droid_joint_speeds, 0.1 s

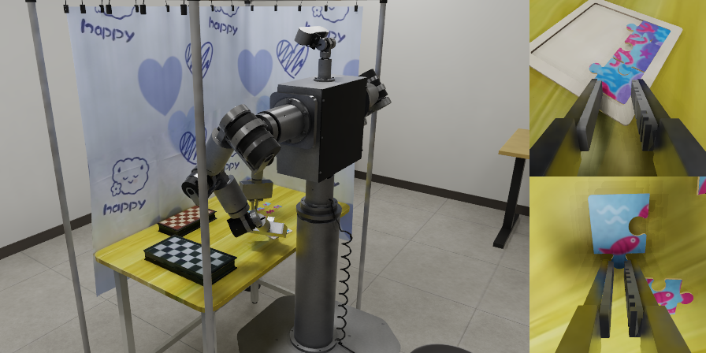R joints 145 -103 -1 37 59 -64 -91, 420 -156 18, 7 5 -100, -52 -85 -8, 7. L joints -130 -102 -109 -54 52 41 -146, 227 -34 18, 26 -75 -61, -94 -33 0, 20. Camera -761 1381 901, 55 -76 -34, -81 -59 0

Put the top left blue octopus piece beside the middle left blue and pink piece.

[0.00, 0.06, 0.01, 0.05, -0.02, 0.00, -0.02, 0.94, 0.00, 0.00, 0.00, 0.00, 0.00, 0.00, 0.00, 0.74]
